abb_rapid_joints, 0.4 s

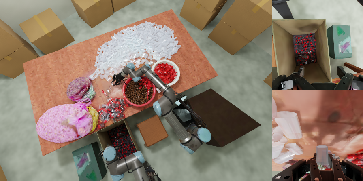R joints 87 -14 25 -111 -40 -76, 945 -26 44, 16 75 -64, -98 21 0, 35. L joints 73 -101 117 -107 -78 6, 438 370 217, 8 19 -98, 37 91 21, 87. Camera 419 96 1349, 22 -19 -96, -66 -75 0
T_ROB_R: MoveAbsJ [86.8,-14.3,25.1,-111.4,-40.3,-76.2], vmax, fine, tool0;
T_ROB_R: g_MoveTo 34.7;
T_ROB_L: MoveAbsJ [73.3,-100.9,117.0,-107.3,-78.0,5.6], vmax, fine, tool0;
T_ROB_L: g_MoveTo 87.4;

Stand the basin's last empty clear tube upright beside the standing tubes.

T_ROB_R: MoveAbsJ [86.8,-14.1,25.1,-111.4,-40.1,-76.1], vmax, fine, tool0;
T_ROB_R: g_MoveTo 48.4;
T_ROB_L: g_MoveTo 87.6;
